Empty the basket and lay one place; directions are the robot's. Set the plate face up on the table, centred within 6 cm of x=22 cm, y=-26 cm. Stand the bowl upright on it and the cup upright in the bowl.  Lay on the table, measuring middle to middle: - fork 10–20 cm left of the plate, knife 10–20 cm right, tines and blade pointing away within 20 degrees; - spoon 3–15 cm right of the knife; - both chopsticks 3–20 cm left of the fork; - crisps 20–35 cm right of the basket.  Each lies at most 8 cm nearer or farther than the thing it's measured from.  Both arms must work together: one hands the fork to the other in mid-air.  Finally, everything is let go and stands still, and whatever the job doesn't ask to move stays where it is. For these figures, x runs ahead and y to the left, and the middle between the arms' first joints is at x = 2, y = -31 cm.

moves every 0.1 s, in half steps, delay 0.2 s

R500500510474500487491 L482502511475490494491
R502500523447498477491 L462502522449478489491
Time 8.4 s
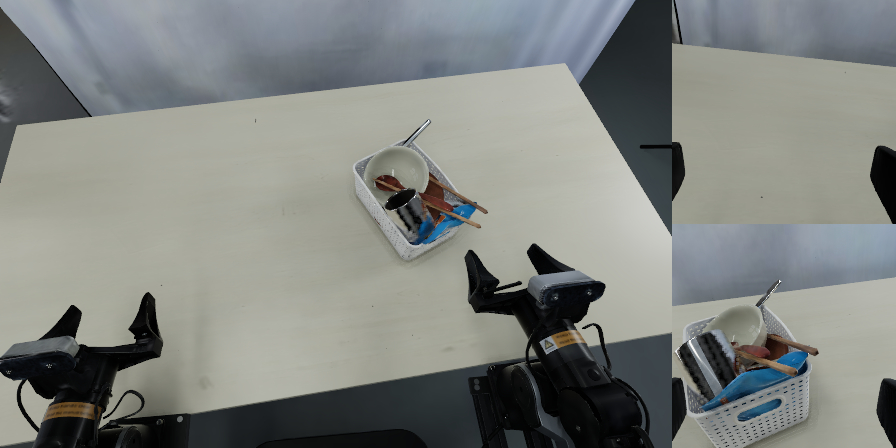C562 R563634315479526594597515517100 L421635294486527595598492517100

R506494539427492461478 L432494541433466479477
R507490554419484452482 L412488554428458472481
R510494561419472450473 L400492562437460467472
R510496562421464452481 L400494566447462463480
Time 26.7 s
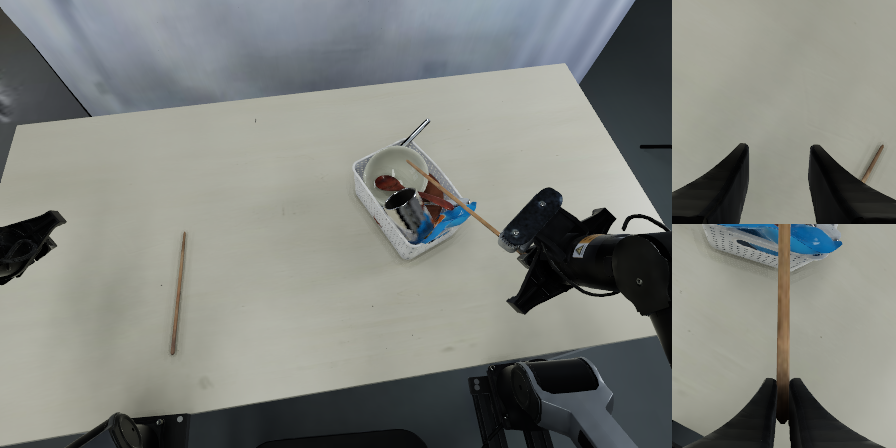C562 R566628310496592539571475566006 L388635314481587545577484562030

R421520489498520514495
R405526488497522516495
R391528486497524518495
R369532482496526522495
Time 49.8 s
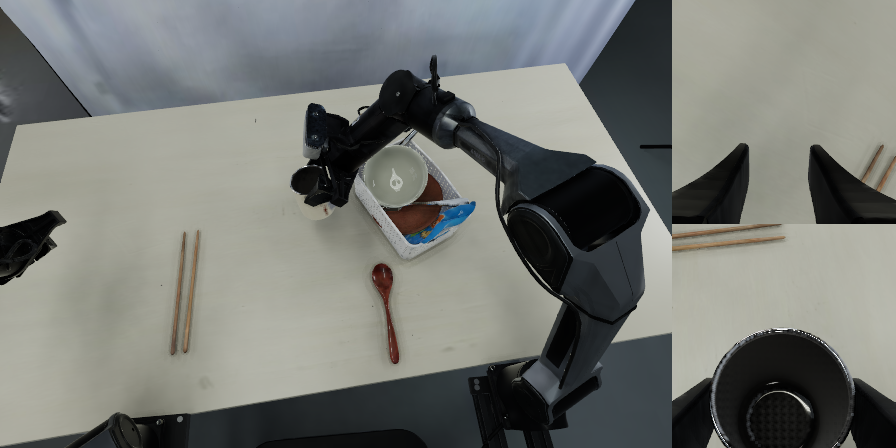C562 R484643348436576488491508599066 L388635314481587545577484562030

R448556506508474528490
R470540509507486519490
R486518510506494513490
R492510509502498511490
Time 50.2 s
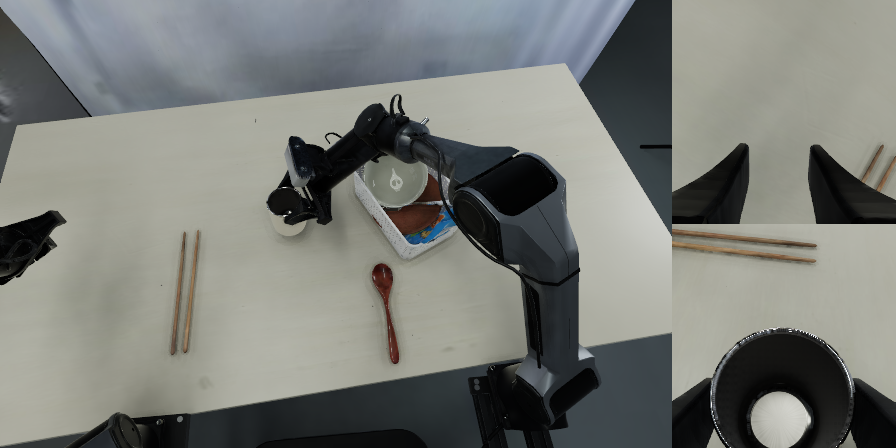C562 R475659347430568478473503596066 L388635314481587545577484562030

R497498506501498508490
R497488504499498506490
R500486502
R502486502
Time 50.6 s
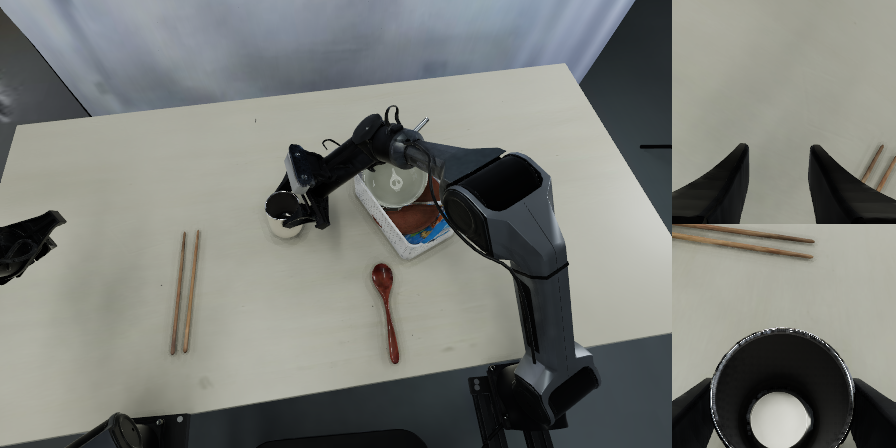C562 R474662348428566479472500596066 L388635314481587545577484562030

R502486502
R502486502
R502486502
R502488502
R502488502
R502488500
R502488500
R502488500
R502488500
R502488500499500504518
R502488502499500504518
R500490502499500504515
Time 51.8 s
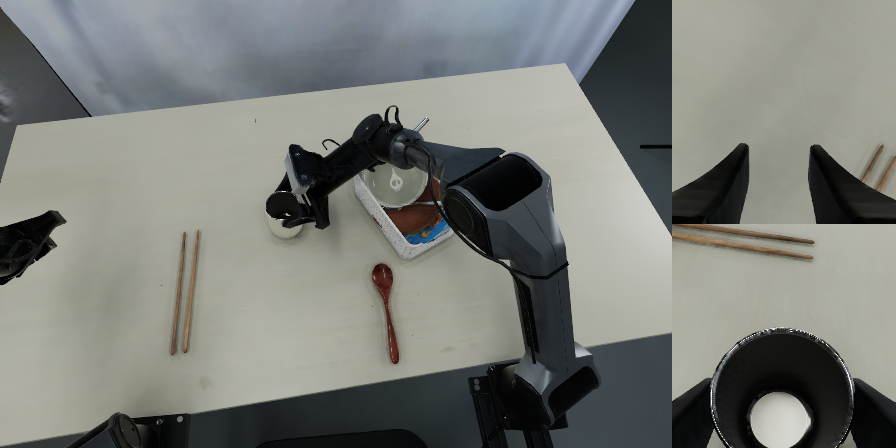C562 R474662348428566479472500596067 L388635314481587545577484562030

R500490500
R500490500
R500492500
R500492500
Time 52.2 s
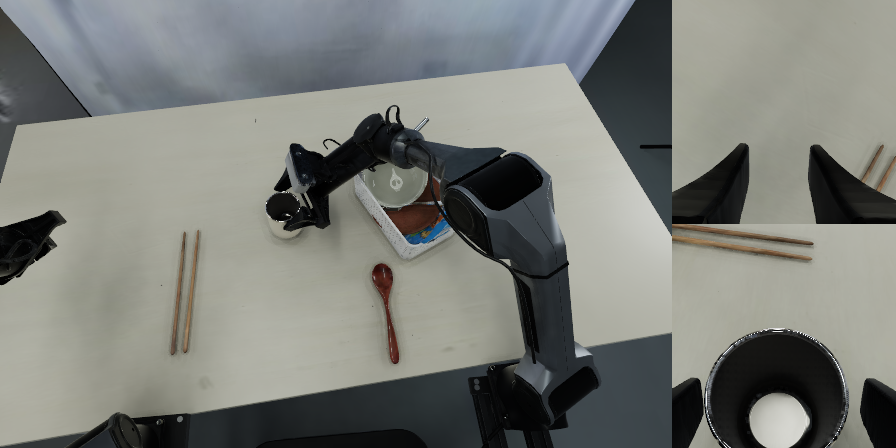C562 R474661348427565479472500596082 L388635314481587545577484562030

R515466505
R531438507
R560412508489510492500
R582396508479520482500
R588420496463540469494
R585450488454554460494
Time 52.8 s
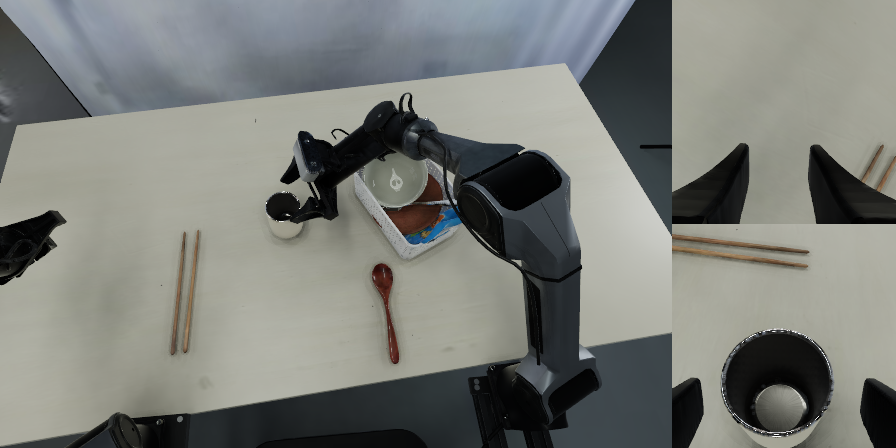C562 R479653350428566479475504597082 L388635314481587545577484562030

R580474483449566455491
R581488477447570453494
R581490477451576455492
R583490479455578456494
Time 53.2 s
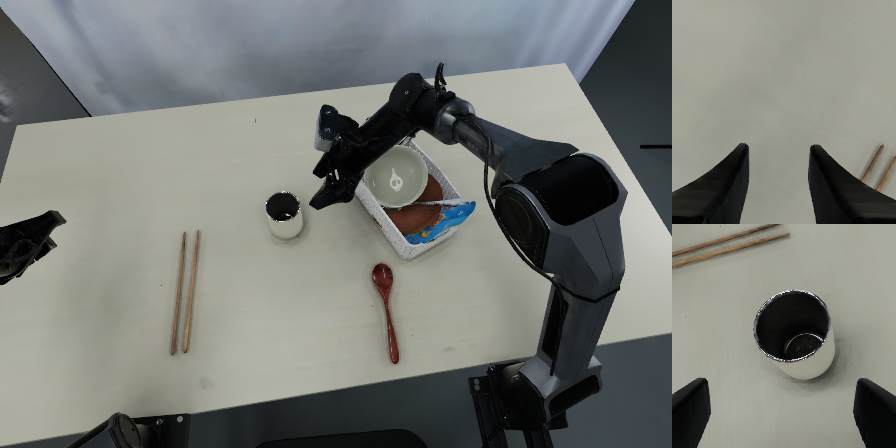C562 R494645348438577482513533593072 L388635314481587545577484562030

R582488481461582457492
R582488481465584458494
R582488481468586458492
R582490481472588461495
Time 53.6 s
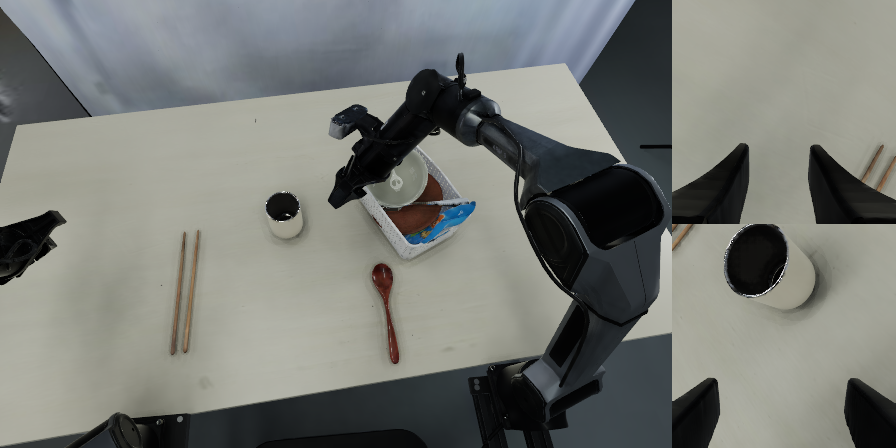C562 R504644346450585486555544571064 L388635314481587545577484562030

R582490481478592462492
R582490481482594463494
R582488481486596465492
R580488481489596468495
